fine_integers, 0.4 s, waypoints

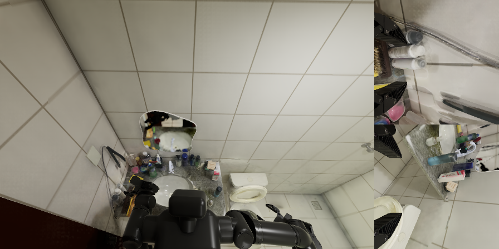R 173 -529 123, 70 56 -44, 62 -78 0, 105. L 297 442 186, 19 85 -50, 98 -21 1, 76. Camera -99 9 1309, 68 0 -73, 1 -100 1
17302,-52921,12346,-22712,-7931,-14189,10520,29723,44170,18559,-17772,-14355,-10338,7565

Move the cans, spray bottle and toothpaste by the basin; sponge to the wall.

17315,-52914,12321,-22716,-7919,-14182,10520,28416,45044,19331,-17579,-14307,-10381,7594
